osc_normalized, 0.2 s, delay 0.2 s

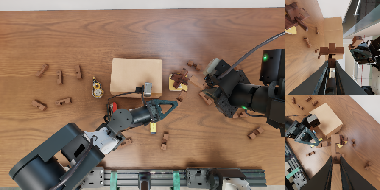R 277 -180 245, 39 42 -82, 78 -62 5, 18. L 249 -96 161, 32 -95 1, -4 0 100, 17. Camera 145 4 705, 25 1 -97, 0 -100 -1

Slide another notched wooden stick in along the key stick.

[-0.051, 0.056, -0.046, -0.005, 0.017, 0.050, 1.00, 0.000, 0.000, 0.000, 0.000, 0.000, 0.000, 1.00]
